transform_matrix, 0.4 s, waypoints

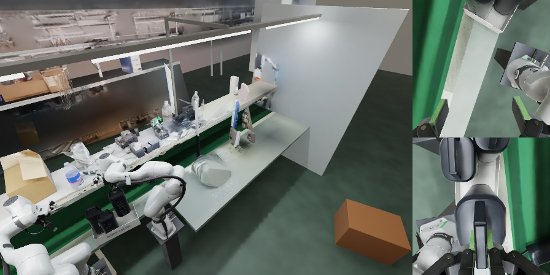R 228 -110 423, 1 8 -100, 99 -14 0, 17. L 228 303 424, 4 -13 -99, -94 -34 1, 91. Camera -933 38 1635, 58 -55 -60, -69 -72 0
right matrix: 0.144 0.989 0.012 0.228 0.986 -0.145 0.082 -0.110 0.083 0.000 -0.997 0.423; gripper: 0.017
left matrix: 0.342 -0.939 0.044 0.228 -0.929 -0.345 -0.135 0.303 0.142 0.005 -0.990 0.424; gripper: 0.091

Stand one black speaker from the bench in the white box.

right matrix: 0.201 0.979 0.036 0.237 0.974 -0.204 0.094 -0.100 0.100 0.016 -0.995 0.424; gripper: 0.000
left matrix: 0.340 -0.939 0.042 0.228 -0.930 -0.343 -0.135 0.303 0.141 0.007 -0.990 0.424
